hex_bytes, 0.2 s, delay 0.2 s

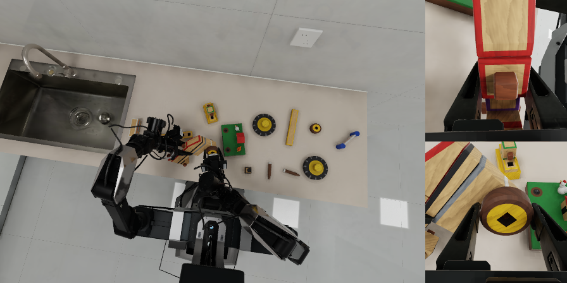R -6 796 105, -12 42 90, 99 1 13, 51. L -109 822 116, 86 49 -13, 11 -44 -89, 31. Camera 950, -1 98 19, 100 1 0

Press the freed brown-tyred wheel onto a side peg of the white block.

8037F27E87FB7FC7FCE667EA7E57FD82C7E97F7FFF
